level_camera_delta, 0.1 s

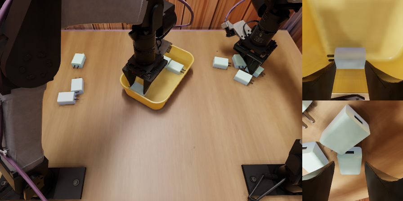R 366 480 429, 0 100 1, 72 -1 69, 50. L -34 468 334, 0 100 0, 84 0 -54, 47. Camera 504, 1 86 51, 100 -1 0

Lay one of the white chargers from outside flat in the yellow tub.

R500501499500500499499 L499502500500501501486
